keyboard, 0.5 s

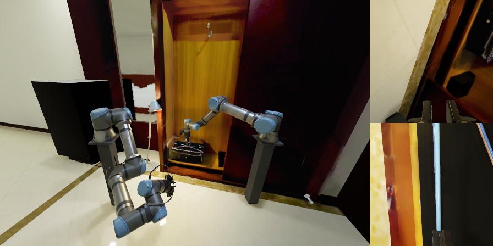R 41 818 1422, -1 100 0, 27 0 96, 3. L -62 724 710, 40 61 68, -17 -69 71, 18. Camera 1168, 1 35 93, 100 -2 0

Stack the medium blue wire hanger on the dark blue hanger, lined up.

R> w1 x3 L> x1
